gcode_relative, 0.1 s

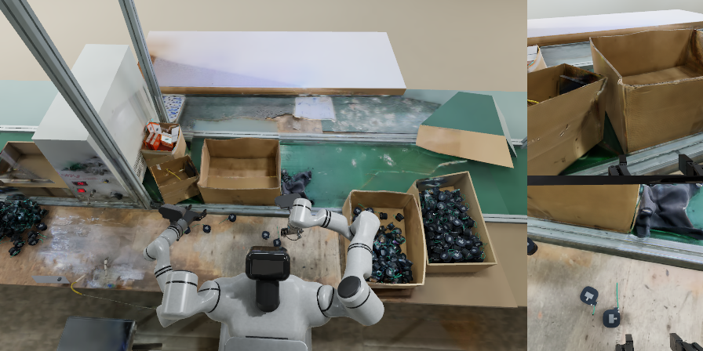R 310 -91 141, 15 2 -99, 19 -98 1, 48. L 421 328 111, 77 -21 -60, -28 -96 -2, 66. Camera -152 6 1323, 53 2 -85, 3 -100 0

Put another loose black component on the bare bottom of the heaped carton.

T1 G91 G1 X-1.3 Y9.5 Z-10.3 A0.0 B0.1 C0.1 S49.6
